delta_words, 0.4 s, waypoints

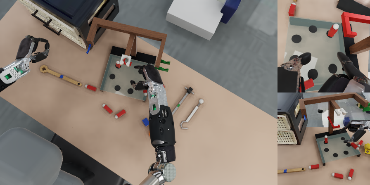R -5 1005 308, -56 74 37, 28 -25 93, 50, tips 23 10 163, 10 71 151, -2 34 79, -16 33 80, -26 24 71. L -369 1002 449, 46 58 67, -28 -63 73, 0, tips -24 39 155, -10 47 144, 2 34 81, 17 32 80, 27 23 72. Camera 1097, 1 97 23, 100 -1 0

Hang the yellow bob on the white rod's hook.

R right 34 down 6 near 36 tipaway 3 ccw 10 tipright 23 open 6i500499500 L tipaway 0t500500500i500500500
